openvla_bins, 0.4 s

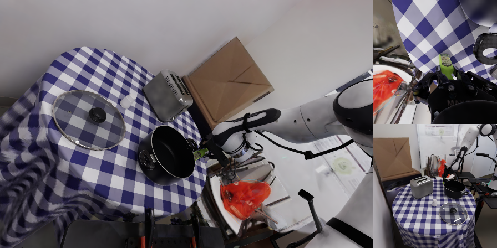R 78 155 918, -61 45 66, -60 -80 -1, 39. Camera 512, 73 -52 -45

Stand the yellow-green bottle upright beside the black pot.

128 128 128 127 128 129 220
